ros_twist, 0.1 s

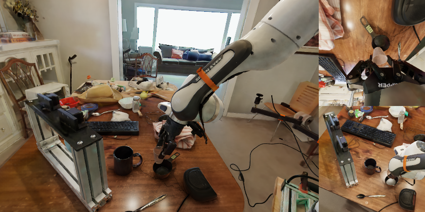R 534 69 108, 20 27 -94, -76 65 2, 54. Camera 240 495 572, 54 -72 -44, -77 -63 8

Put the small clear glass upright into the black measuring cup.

twist: {linear: {x: -0.029, y: 0.003, z: -0.003}, angular: {x: 0.00, y: 0.00, z: 0.00}}
gripper: {position: 0.030}
